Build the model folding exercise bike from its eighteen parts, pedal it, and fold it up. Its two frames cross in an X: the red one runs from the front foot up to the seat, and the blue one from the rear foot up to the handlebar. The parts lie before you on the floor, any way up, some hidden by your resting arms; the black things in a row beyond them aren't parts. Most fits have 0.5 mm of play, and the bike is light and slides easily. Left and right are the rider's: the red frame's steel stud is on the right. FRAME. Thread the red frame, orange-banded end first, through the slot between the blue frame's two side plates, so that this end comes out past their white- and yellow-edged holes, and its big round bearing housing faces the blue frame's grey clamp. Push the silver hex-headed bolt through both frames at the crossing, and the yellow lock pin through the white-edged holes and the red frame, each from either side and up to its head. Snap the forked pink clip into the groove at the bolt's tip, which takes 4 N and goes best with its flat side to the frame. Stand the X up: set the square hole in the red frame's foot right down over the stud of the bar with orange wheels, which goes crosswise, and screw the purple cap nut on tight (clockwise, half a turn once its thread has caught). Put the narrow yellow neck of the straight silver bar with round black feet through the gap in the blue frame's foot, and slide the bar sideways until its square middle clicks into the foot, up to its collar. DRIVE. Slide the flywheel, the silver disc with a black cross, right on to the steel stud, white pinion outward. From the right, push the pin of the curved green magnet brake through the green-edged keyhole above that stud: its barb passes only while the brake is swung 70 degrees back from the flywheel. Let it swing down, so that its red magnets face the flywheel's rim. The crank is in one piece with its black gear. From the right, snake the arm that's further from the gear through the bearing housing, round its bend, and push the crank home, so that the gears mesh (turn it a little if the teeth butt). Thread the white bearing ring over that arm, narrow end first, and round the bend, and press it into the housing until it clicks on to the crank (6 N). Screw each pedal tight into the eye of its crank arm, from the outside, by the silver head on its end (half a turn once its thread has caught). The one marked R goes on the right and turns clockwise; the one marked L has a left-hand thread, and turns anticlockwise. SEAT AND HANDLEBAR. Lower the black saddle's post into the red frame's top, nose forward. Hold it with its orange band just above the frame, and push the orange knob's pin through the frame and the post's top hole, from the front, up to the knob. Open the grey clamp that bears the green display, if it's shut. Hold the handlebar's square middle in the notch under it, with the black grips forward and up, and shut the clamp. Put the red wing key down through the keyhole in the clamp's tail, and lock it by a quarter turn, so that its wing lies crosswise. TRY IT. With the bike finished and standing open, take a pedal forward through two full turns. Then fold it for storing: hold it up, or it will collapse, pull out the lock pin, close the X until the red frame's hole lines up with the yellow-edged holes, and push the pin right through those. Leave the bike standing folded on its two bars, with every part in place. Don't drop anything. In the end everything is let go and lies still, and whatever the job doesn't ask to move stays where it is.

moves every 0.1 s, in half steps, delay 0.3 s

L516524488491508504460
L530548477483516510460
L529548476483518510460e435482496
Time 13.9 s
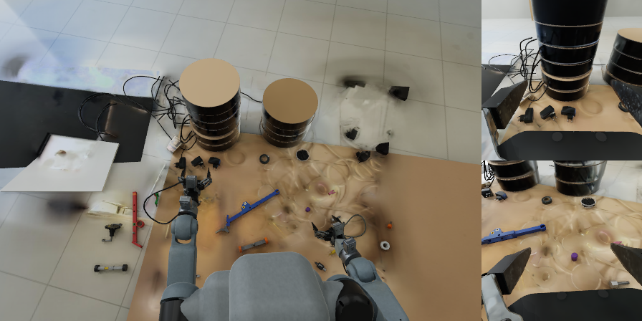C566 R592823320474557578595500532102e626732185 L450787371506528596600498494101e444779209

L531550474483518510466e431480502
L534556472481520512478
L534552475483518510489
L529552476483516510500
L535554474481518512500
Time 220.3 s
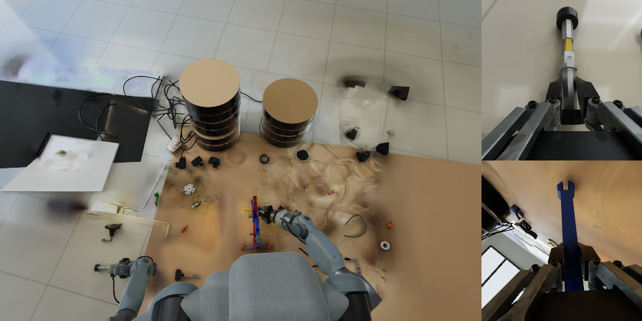C566 R513857338427556540503560420018e606775235 L338878265431572505498490600016e402754204

R488490477506500501490
R495494486
R494494489503500500490
R496494491504500499490
R493492488506500501490
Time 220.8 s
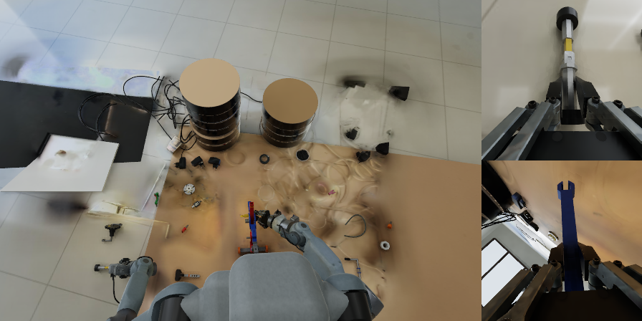C566 R509854333426552543503566425018e606775230 L338878265431572505498490600016e402754204

R492494486
R492494486503500500490
R494494489
R498498494
hold
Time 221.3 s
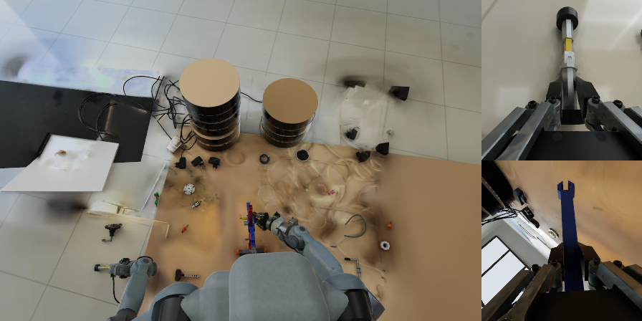C566 R507853331426551545503568427018e606774227 L338878265431572505498490600016e402754204

hold
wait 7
L500464500
L500428500
L496408505
L502408509
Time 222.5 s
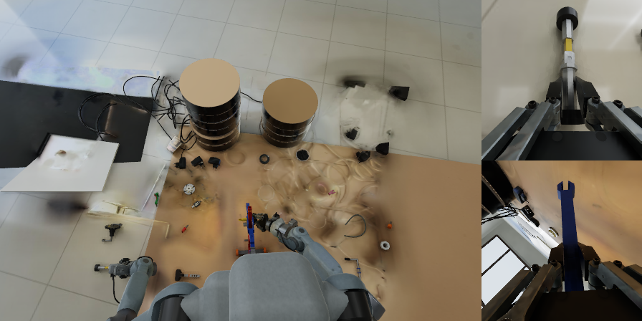C566 R507852330426550545503569428018e606774226 L339877265431572505497491600016e401753204

L504410505e479444466
L504410505e486448465
L504446505
L502480506
hold
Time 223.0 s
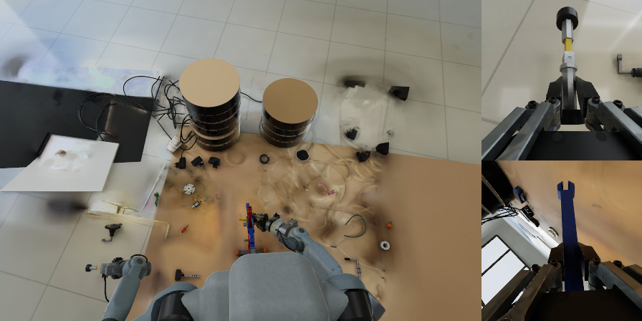C566 R507852330426550545503569428018e606774226 L338856264431572505497491600016e394739197

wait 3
L501500504e500502503
L504504512500506503490e501508504
L506510525499512506490e503514508
L514518535499518506490e507522512
L523524548500524507490e509528516
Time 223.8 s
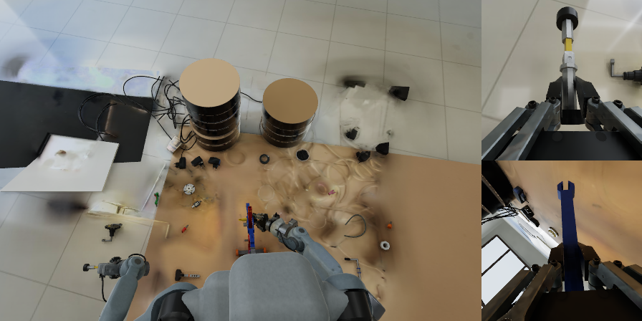C566 R507852330426550545503569428018e606774226 L339851265431572506499490600016e394736195

L532528563500528510490e510534520
L545532576498534511490e512540529
L559534596498542511490e512540533
L575534609501548512490e513542538
L594532622502552513490e515544544
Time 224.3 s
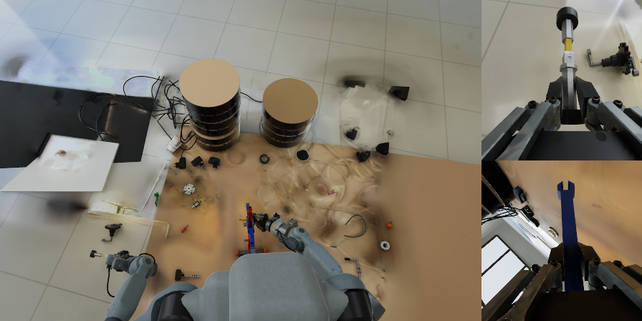C566 R507852330426550545503569428018e606774226 L343855278428566521520492598016e395742199

L616530631501558514490e517546550
L639528641502564516490e518546557
L659522645505568516490e518544564
L681516644506572518490e519540568
L698508637506576521490e518538574
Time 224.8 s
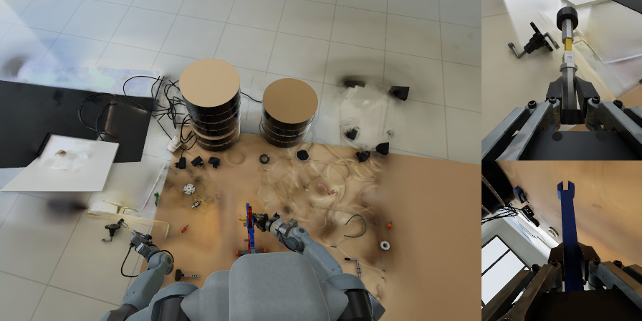C566 R507852330426550545503569428018e606774226 L366862310438556555565497576016e399753209

L711504624507578522490e519532578
L721502607508580524490e520528583
L722500586508580527490e519522586
L715500563510580530490e519516586
L707502542511580532490e519510586
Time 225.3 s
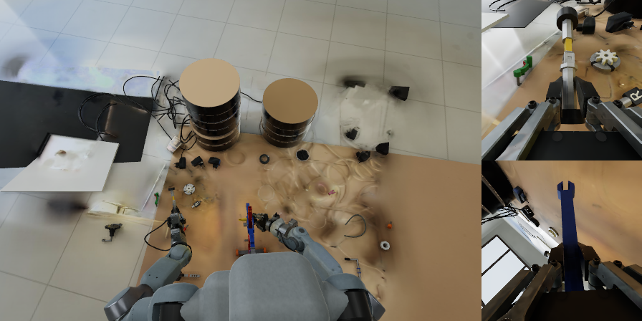C566 R507852330426550545503569428018e606774226 L416863345480543588598511518016e403762227

L688510521510576533490e519504586
L665514506511572534490e519498581
L640518493512570536490e518494577
L612524483512564536490e517490572
L586528481511558534490e516486568
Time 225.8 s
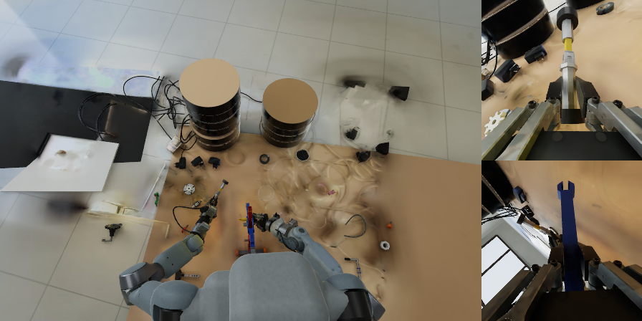C566 R507852330426550545503569428018e606774226 L469864357534537587579539452016e408765247

L566528481510552533490e514486562
L542528483508546531490e512484553
L528524487508538527490e511486544
L515520494508530521490e509488536
L509514496506522515490e508492527
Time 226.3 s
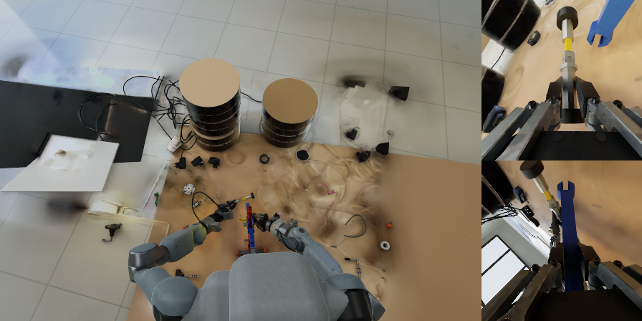C566 R507852329426550545503569428018e606774226 L494870351563545563529562427016e412762264

L505510496503512510490e505494516
L504504499501504504490e503498508
L506498501
L507498500
L506498501
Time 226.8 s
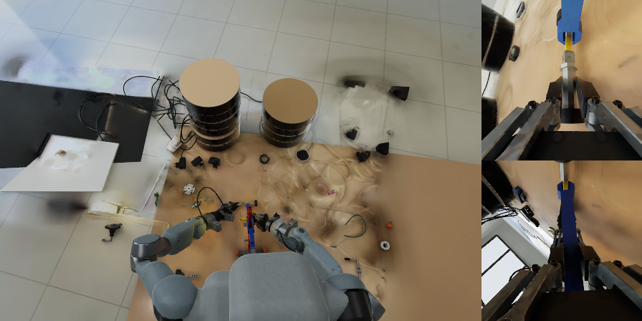C566 R507852329426550545503569428018e606774226 L497874349567553553504568427016e413760271

L506498501
L506498501
L506498501
L503498500
L503498500
L503500500
L503500500
hold
L504498499
L504498499
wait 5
L501500502493498500490
L503502500484498502490
L502496506506498501490
L497492510531498502490
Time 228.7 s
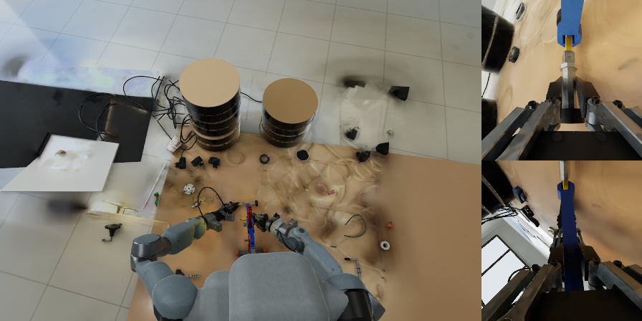C566 R507852329426550545503569428018e606774226 L498875349567553552503567426016e413760271

L497506492535498504490
L498510487532500503490
L495508494534500502490
L493508498535500504490
L492510493520498503490
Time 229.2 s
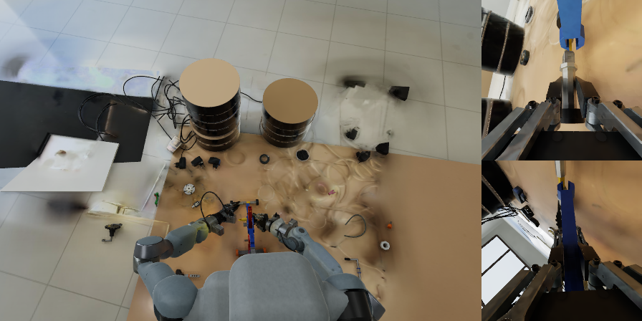C566 R507852329426550545503569428018e606774226 L499873350566545561503579439016e415762269

L491508492
L494502492
L497498492
L496498495
L499498498
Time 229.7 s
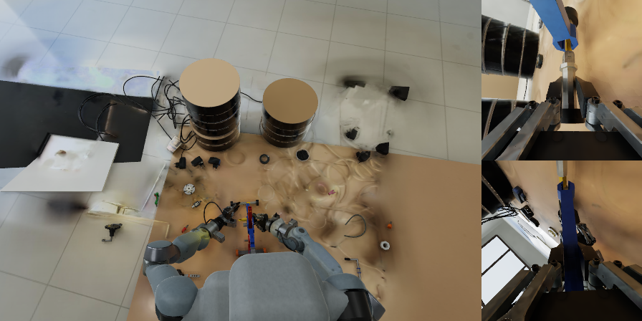C566 R507852329426550545503569428018e606774226 L499873350565533569502589455016e422768267

L502498499493502500490
L500496500487500500490
L500494500480500497490
L500496500475500496490
L500494503473500498490
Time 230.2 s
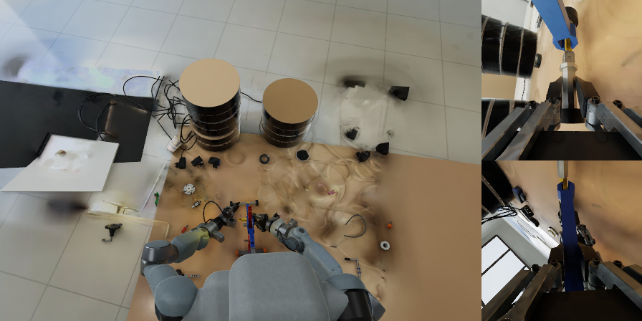C566 R507852329426550545503569428018e606774226 L498873349565536567502588452016e420766267

L501492502473500498490
L503492500473500498490
L501492502473500498490
L500492500475500496490
L498492501475500496490
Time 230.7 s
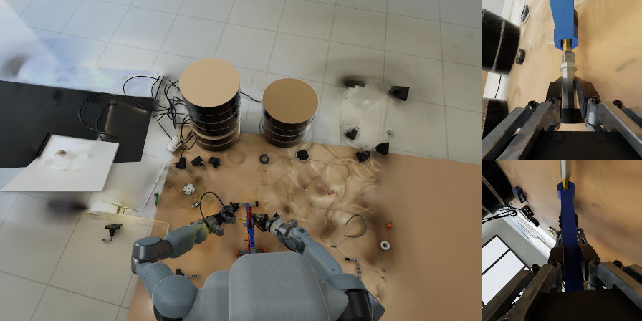C566 R507852329426550545503569428018e606774226 L498874348565551557502573432016e413761270

L499492498488500497490
L500488497502500499490
L500492493507500500490
L501494492507500500490
L501496494
